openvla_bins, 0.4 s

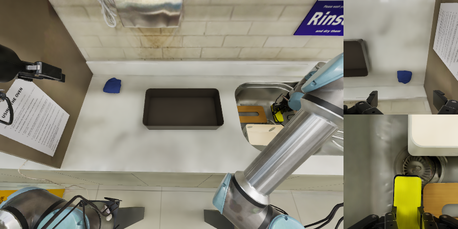R 645 -11 984, 2 48 87, -100 -2 3, 33. L -346 -101 452, 3 1 100, -100 -3 3, 87. Camera 932, -1 -48 -88

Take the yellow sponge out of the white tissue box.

128 132 136 128 128 128 0 128 128 128 128 128 128 255
